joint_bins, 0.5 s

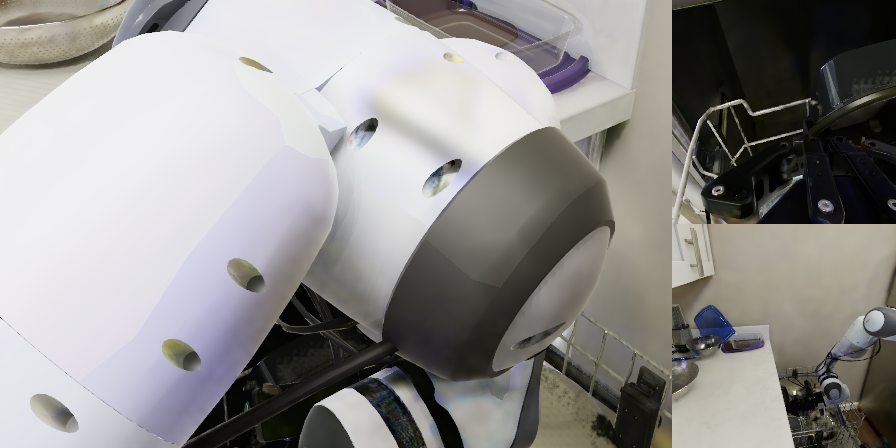R joints -3 56 19 -115 106 127 15, 496 343 -186, 20 92 -34, 95 -26 -15, 5. Camera 52 -270 568, 54 61 -57, 75 -66 0

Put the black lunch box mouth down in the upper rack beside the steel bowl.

129 128 127 127 129 127 128 104
